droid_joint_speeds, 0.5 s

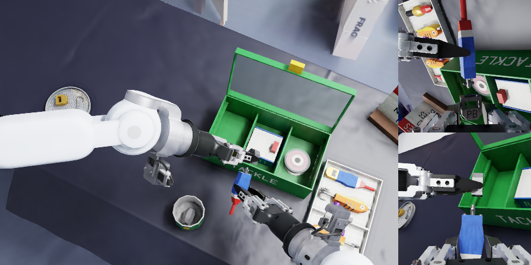R joints -17 28 -38 124 115 -19 19, 423 -8 147, 44 70 -56, 35 -71 -61, 32. L joints -17 -34 61 -111 46 -24 21, 487 1 170, 33 -67 -66, 29 74 -60, 27. Camera 170 -13 1026, 35 15 -92, 38 -92 0

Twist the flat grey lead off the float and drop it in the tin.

[0.00, -0.01, 0.00, 0.00, 0.00, 0.00, 0.00, 0.78, -0.01, 0.00, -0.01, 0.01, -0.01, -0.02, 0.00, 0.83]
